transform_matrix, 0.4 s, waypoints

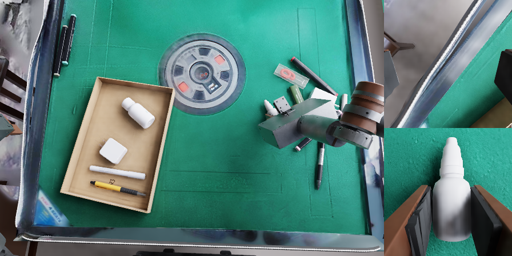R 551 -200 21, 38 21 -90, 48 -88 0, 25. L 460 451 92, 26 1 -96, 63 -76 17, 72. Camera 337 -16 758, 24 4 -97, 3 -100 -3
right matrix: 0.789 0.481 0.383 0.551 0.433 -0.877 0.208 -0.200 0.436 0.002 -0.900 0.021; gripper: 0.025
left matrix: 0.728 0.632 0.265 0.460 0.654 -0.756 0.008 0.451 0.205 0.167 -0.964 0.092; gripper: 0.072

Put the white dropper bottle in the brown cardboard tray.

right matrix: 0.789 0.481 0.383 0.550 0.433 -0.877 0.208 -0.200 0.436 0.002 -0.900 0.036; gripper: 0.000
left matrix: 0.728 0.632 0.265 0.458 0.654 -0.757 0.008 0.451 0.205 0.167 -0.964 0.090
